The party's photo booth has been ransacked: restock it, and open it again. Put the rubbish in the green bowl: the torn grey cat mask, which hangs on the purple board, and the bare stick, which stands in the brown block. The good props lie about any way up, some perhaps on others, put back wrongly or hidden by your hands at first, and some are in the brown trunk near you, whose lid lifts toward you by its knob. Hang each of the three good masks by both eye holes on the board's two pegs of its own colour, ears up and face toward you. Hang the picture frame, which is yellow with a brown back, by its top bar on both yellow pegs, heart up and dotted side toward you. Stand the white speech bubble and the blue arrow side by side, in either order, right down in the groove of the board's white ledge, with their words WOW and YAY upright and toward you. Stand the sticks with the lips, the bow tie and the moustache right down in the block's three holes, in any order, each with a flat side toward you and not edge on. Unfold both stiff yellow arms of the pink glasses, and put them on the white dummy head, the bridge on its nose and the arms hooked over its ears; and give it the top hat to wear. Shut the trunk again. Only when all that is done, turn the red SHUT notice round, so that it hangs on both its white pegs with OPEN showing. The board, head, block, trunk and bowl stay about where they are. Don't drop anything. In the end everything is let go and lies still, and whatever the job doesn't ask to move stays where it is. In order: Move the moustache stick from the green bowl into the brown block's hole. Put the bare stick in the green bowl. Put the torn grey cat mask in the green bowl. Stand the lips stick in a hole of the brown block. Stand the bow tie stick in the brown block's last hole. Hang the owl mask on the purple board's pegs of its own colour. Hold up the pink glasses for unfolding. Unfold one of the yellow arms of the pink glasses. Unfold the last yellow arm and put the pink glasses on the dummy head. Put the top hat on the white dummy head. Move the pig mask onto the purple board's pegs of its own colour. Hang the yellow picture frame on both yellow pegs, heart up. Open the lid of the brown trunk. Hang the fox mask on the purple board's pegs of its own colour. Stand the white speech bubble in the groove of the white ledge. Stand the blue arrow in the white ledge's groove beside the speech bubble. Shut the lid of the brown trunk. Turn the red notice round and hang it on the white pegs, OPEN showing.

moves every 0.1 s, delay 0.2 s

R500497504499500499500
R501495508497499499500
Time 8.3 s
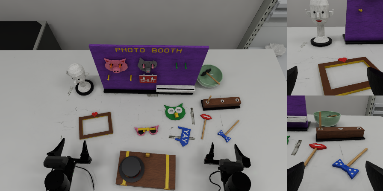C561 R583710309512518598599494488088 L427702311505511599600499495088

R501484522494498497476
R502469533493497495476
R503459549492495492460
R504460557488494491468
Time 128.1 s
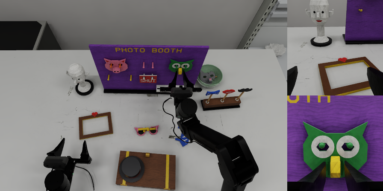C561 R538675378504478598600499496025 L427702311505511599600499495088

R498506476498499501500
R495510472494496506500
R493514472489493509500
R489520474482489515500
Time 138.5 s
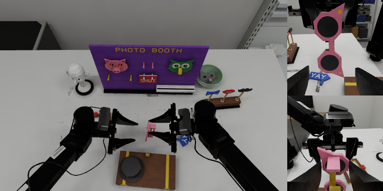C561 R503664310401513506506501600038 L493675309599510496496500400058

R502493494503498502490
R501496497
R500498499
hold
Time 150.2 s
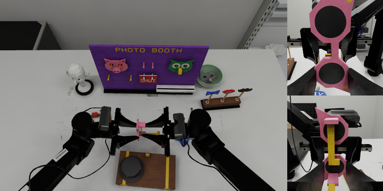C561 R497664307400502504504500600029 L497666306600500494494500400038

R499497501501500501495
R500497501501500501495
R500497501500500501495
R500498500500500500495
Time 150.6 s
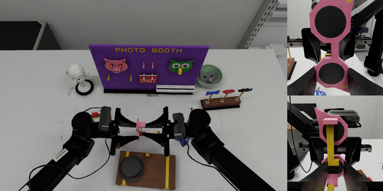C561 R496664307400501504504500600023 L497666306600500494494500400038

R500498500500500500495
R500499500500500500495
R500499501500500500495
R500499500501500500495
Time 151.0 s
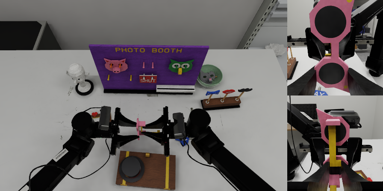C561 R496663307400501503503501600016 L497666307600500496496500400038

R500499500501500500495
R500499500501500500508
hold
hold
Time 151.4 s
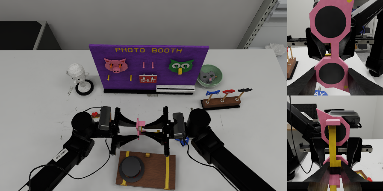C561 R496663307400501503503501600016 L497666307600500496496500400038

hold
R503499500
R506499500
R512497500
R518495500
R522492500
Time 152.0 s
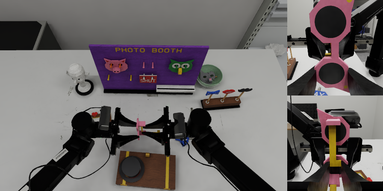C561 R497663307400501503503500600016 L497666307600500496496500400038

R522490500
R520486500
R518483500
R515479500
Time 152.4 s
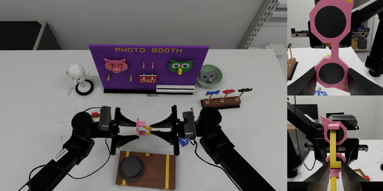C561 R505660306400501503503500600016 L497666306600500495495500400038

R513478501
R509478501
R505480500
R503486500
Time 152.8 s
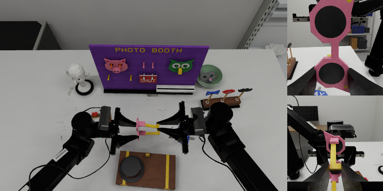C561 R510652306400501503503500600016 L497666307600500496496500400038

R502491501
R501496501
hold
R501500501500501500514
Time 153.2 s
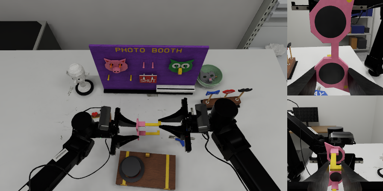C561 R510647306400501503503500600016 L497666306600500495495500400038

R501500501500501500514
R501500501500500500509
L499498503
L499498503
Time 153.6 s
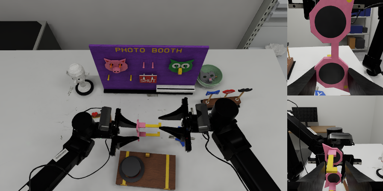C561 R511646307400501504504499600028 L497667306600500494494500400038

L500499502
R506502499 L500499502
R512502499
R513501499
R507503498
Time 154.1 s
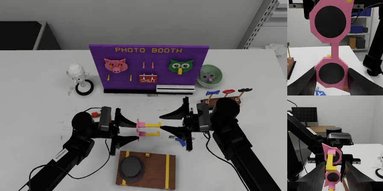C561 R512646307400500504504499600029 L497666306600500494494500400038

R506503498
R507503498
R508503498
R507503498
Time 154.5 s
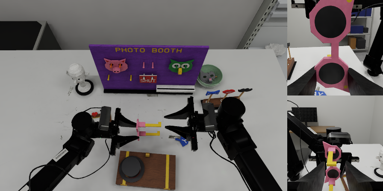C561 R515646307400500504504499600029 L497666306600500494494500400038

R507504498
R505504498
R503503498
R501503499
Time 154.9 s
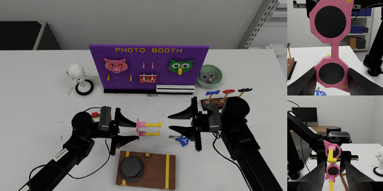C561 R518646307400500504504499600029 L497666306600500494494500400038

R500503499
R500503499
R500503499
R500502499
hold
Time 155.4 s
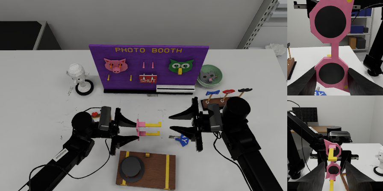C561 R519646307400500504504499600029 L497666306600500494494500400038

hold
hold
L495500503497497500490
L490501507494493500490
L479503516486486499490
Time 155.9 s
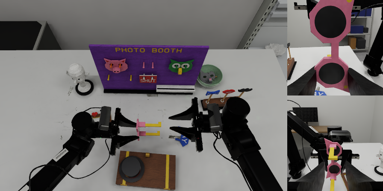C561 R519646306400501504504500600029 L497666306600500495495500400038

L470504523480481498490
L463504529475476495490
L460504531473474493490
L458504532472473490490
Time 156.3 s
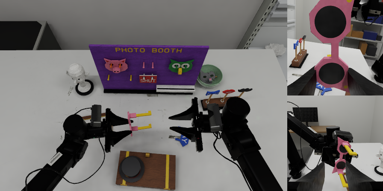C561 R519646306400501504504500600029 L490668311600500510510485402038

L457505533472473488490
L457505533474473486490
L456504533475473484490
L456504532477473481490
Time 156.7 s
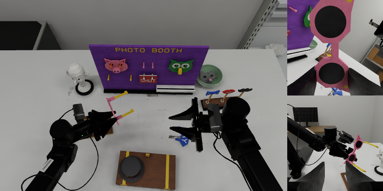C561 R519646306400501504504500600029 L472670325588500547540448425038

L455505532479472479490
L455504533481472477490
L455504534483472475490
L455503534486472473490
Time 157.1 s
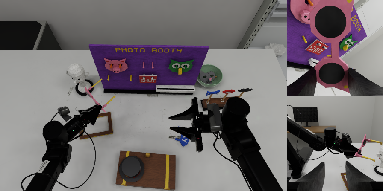C561 R519646306400501504504500600029 L456673337566500575545420460038

L454502533489472472490
L455502532492473473490
L457504531494474473490
L466507526497479478490
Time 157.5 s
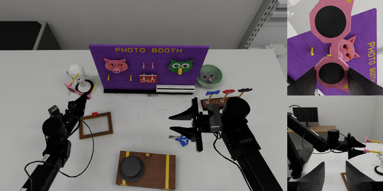C561 R519646306400501504504500600029 L439676350536500593525404490038

L474510521499484483490
L486510513500491491490
L494507507501496496490
L499502502
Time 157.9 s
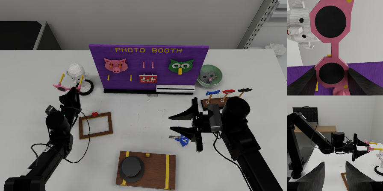C561 R519646306400501504504500600029 L428680360511500599502400500038

hold
hold
hold
hold
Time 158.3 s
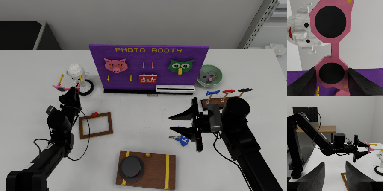C561 R519646306400501504504500600029 L427682361509500600500400500038

hold
L500503501
L500506502
L500511505
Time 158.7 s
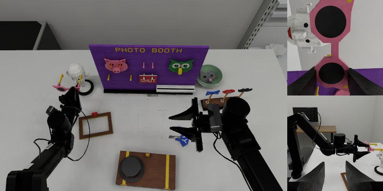C561 R519646306400501504504500600029 L427682361509499600500400499038

L500513508
L501511513
L501507518
L502503523
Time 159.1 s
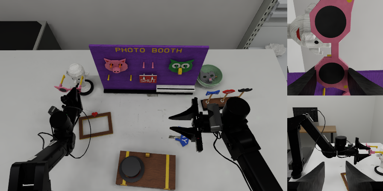C561 R519646306400501504504500600029 L427686363509500600500400500038

L502501524
L502500516
L501502513
L501504513
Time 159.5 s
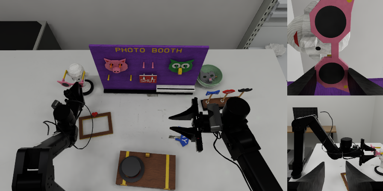C561 R519646306400501504504500600029 L427687371509499600500400499038

L501505513
L501506510
L501508507
L501507506
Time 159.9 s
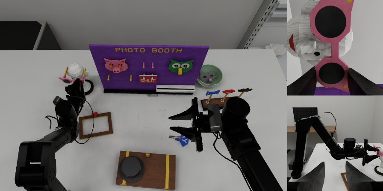C561 R519646306400501504504500600029 L428688376509498600500400499038

L500506504
L500507502
L500505501
L500504500
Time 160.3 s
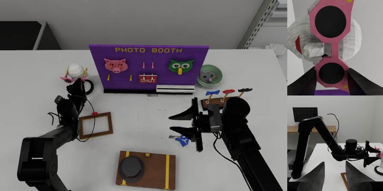C561 R519646306400501504504500600029 L428691378509499600500400499038

L500503500
L500504500
L500503500
hold
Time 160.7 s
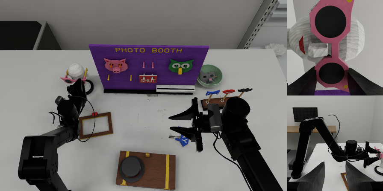C561 R519646306400501504504500600029 L428692378509499600500400499038

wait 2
L500501500500500500514
L500501500500500500513
L500500500500500500511
hold
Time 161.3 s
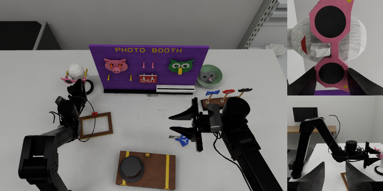C561 R519646306400501504504500600029 L428692378509499600500400499038

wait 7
L500501496
L499501491
L500499481501501501500
L500495473501502503500
